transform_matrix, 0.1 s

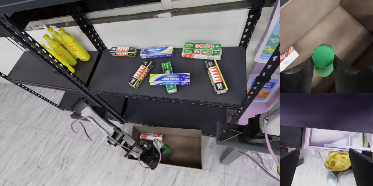R 112 -678 222, 84 0 -54, 2 -100 3, 87. L -44 26 -443, 67 -55 -50, -63 -78 1, 32. Camera -224 -226 732, 42 38 -82, 25 -92 -30
right matrix: 0.540 0.022 0.841 0.112 0.033 -0.999 0.005 -0.678 0.841 0.026 -0.541 0.222; gripper: 0.087
left matrix: 0.396 -0.627 0.671 -0.044 -0.308 -0.779 -0.547 0.026 0.865 0.010 -0.502 -0.443; gripper: 0.032

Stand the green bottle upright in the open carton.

right matrix: 0.540 0.022 0.841 0.112 0.033 -0.999 0.005 -0.678 0.841 0.025 -0.540 0.223
left matrix: 0.390 -0.626 0.675 -0.037 -0.329 -0.779 -0.533 0.050 0.860 -0.014 -0.510 -0.455; gripper: 0.000
